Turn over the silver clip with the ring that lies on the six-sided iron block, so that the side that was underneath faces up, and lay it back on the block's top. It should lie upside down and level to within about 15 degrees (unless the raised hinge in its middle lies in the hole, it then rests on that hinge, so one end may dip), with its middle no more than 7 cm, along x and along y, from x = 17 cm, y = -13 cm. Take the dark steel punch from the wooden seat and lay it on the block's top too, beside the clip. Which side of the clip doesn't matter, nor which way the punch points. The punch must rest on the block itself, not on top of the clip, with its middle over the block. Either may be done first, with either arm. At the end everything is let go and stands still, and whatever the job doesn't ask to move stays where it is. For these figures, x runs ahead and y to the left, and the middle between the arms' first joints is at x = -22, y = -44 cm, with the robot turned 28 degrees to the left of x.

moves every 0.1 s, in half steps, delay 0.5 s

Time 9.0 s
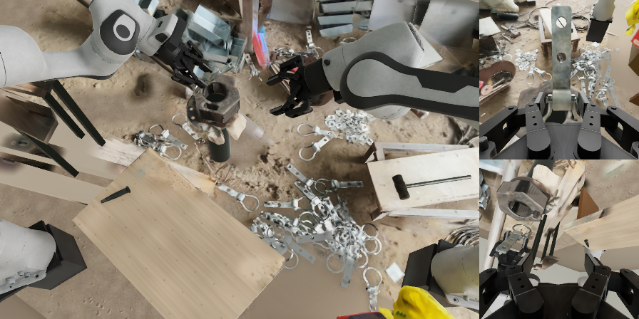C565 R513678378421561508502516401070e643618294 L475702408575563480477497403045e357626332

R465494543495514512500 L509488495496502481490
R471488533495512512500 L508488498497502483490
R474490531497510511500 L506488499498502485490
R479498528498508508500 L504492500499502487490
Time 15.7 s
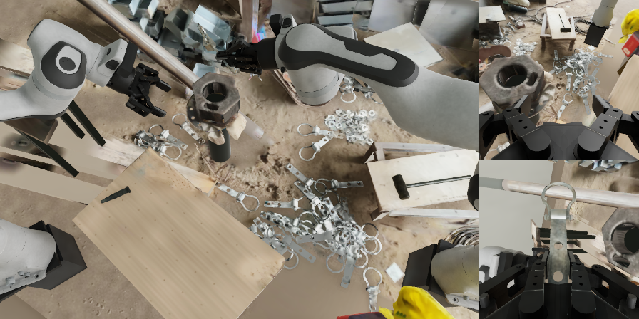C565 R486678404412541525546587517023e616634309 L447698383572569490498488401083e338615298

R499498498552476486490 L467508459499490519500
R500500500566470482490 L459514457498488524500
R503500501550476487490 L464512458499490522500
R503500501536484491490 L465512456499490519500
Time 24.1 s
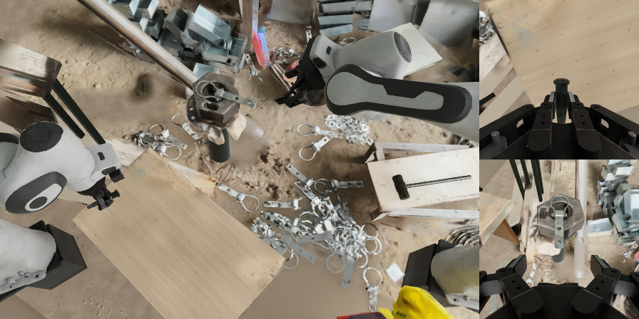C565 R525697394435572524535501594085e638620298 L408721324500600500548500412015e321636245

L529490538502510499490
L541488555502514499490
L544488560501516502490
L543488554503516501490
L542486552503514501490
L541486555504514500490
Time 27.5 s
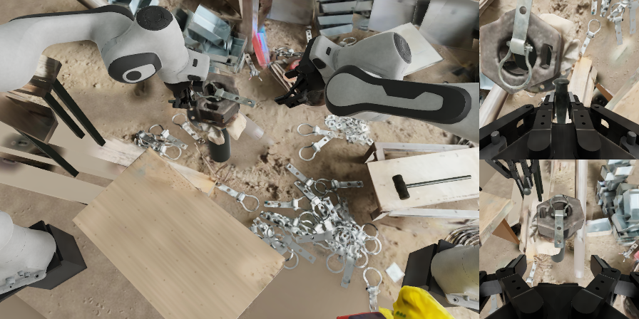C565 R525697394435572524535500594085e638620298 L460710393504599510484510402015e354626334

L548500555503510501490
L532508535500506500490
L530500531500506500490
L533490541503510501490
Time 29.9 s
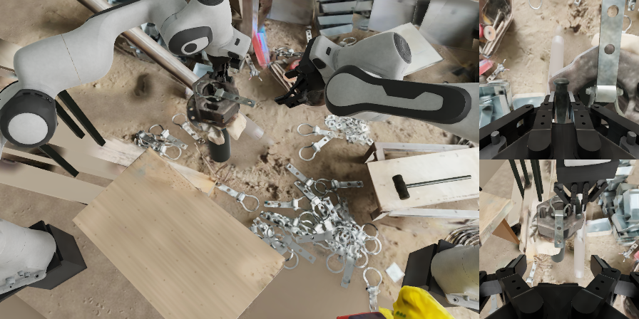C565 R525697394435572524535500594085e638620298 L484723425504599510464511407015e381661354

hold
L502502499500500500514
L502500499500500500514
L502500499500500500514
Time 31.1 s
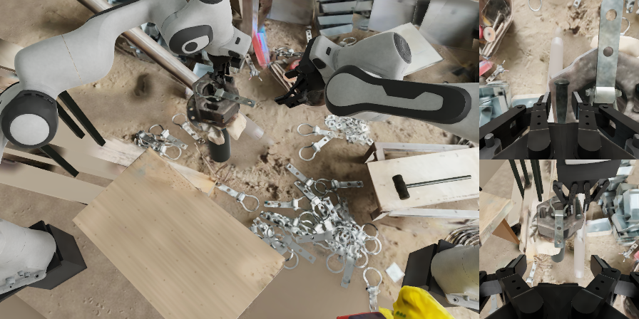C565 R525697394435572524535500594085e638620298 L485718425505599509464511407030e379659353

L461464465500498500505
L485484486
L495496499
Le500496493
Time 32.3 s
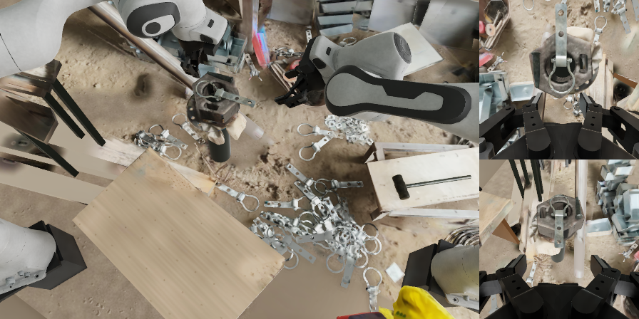C565 R525697394435572524535500594085e638620298 L469695412504599509464510407050e364637344

hold
hold
hold
hold
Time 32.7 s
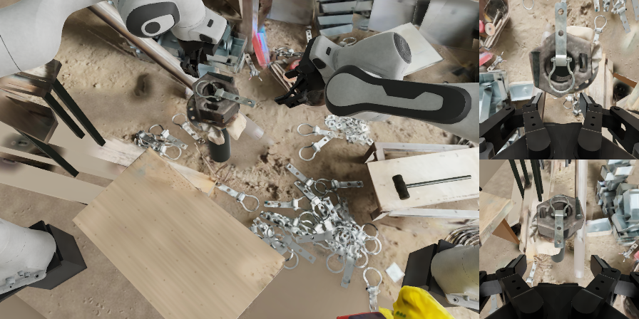C565 R525697394435572524535500594085e638620298 L469695412504599509464510407050e364637344

hold
hold
hold
hold
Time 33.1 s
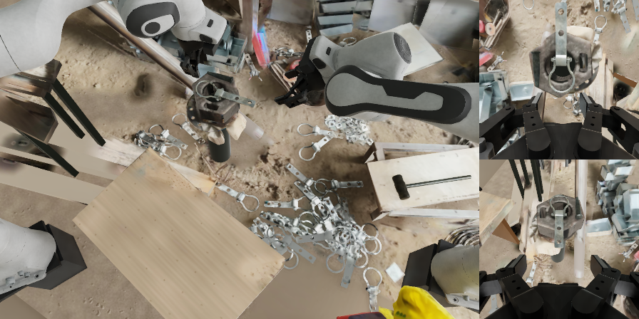C565 R525697394435572524535500594085e638620298 L469695412504599509464510407050e364637344

hold
hold
hold
hold
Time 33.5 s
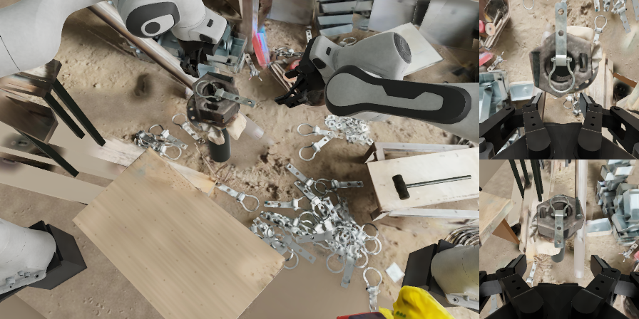C565 R525697394435572524535500594085e638620298 L469695412504599509464510407050e364636344

done
